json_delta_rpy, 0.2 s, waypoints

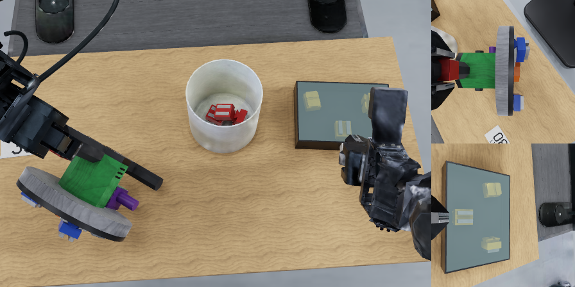R 435 -274 99, 64 -7 -76, -10 -99 0, 0. L 386 166 298, 11 -16 -98, 59 81 -6, 30. Camera 121 -14 895, 39 -3 -92, -7 -100 0

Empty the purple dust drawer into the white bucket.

{"right": {"position": {"x": -0.1, "y": 0.1, "z": 0.1}, "rotation": {"roll": 0.0, "pitch": -0.1, "yaw": 0.0}}, "left": {"position": {"x": 1.7, "y": -0.7, "z": 3.0}, "rotation": {"roll": -0.3, "pitch": -0.4, "yaw": 0.0}, "grip": 0.00}}
